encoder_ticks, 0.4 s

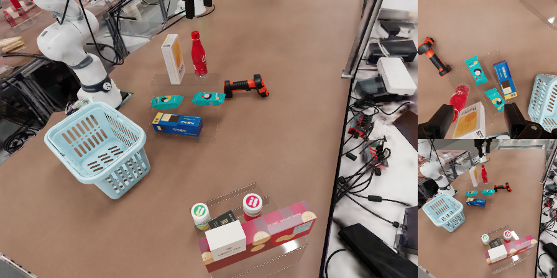R joints 4 2 1 -88 -1 85 15, 537 34 445, -11 -3 -99, -16 -99 4, 64. Camera 885 -598 726, -35 57 -75, 91 41 -12
2089,2070,2057,1042,2035,3014,2219,64

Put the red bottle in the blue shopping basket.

2111,1978,2079,903,2045,3087,2265,64
